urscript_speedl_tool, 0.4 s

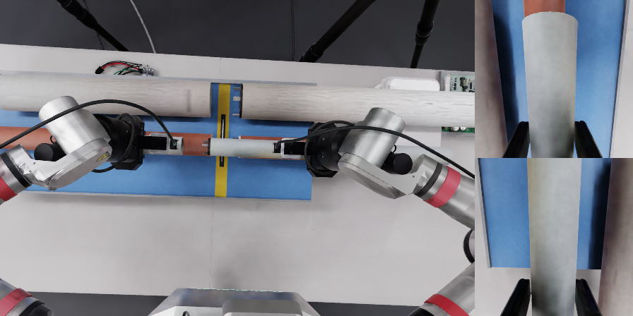R 198 856 4, -19 98 -2, 4 3 100, 42. L -212 857 19, 19 98 -4, -4 -4 -100, 43. Camera 1095, 2 100 -2, 100 -2 0

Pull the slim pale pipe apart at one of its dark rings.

speedl(in_tool([0.058, -0.017, 0.012, 0.00, 0.00, 0.00]), a=5) # right
rq_move(255) # right
speedl(in_tool([-0.057, 0.019, -0.011, 0.00, 0.00, 0.00]), a=5) # left
rq_move(255) # left
